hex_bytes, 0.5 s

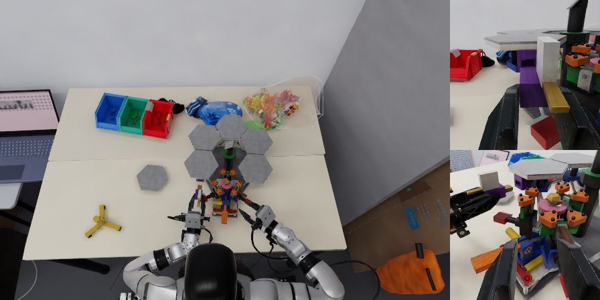R 79 946 287, -74 17 65, 66 0 75, 31. L -81 974 331, 10 -11 99, 99 1 -10, 24. Camera 1102, 1 88 47, 100 -1 0

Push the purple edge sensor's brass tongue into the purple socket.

8008008008008008009E97E97F186183A7F67FCFFF
